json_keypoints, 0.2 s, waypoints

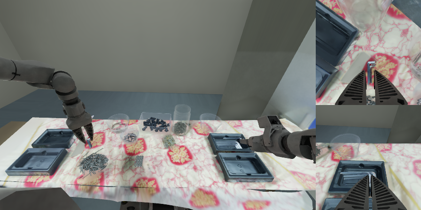R 184 -391 76, 68 -5 -73, -4 -100 4, 4. L 245 397 28, 0 1 -100, 61 -79 0, 24. Base. Camera -233 26 557, 84 -1 -54, -1 -100 0
{"right": {"points": [102.7, -384.4, 163.6, 184.5, -378.7, 75.1, 183.6, -403.0, 76.1]}, "left": {"points": [244.3, 396.3, 148.3, 258.2, 379.4, 28.3, 231.4, 414.3, 28.3]}, "base": [0.0, 0.0, 0.000]}

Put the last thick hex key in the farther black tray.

{"right": {"points": [102.7, -384.4, 163.5, 184.4, -380.9, 75.2, 183.7, -400.8, 76.0]}, "left": {"points": [243.2, 397.0, 147.2, 257.0, 380.0, 27.2, 229.7, 415.3, 27.3]}}
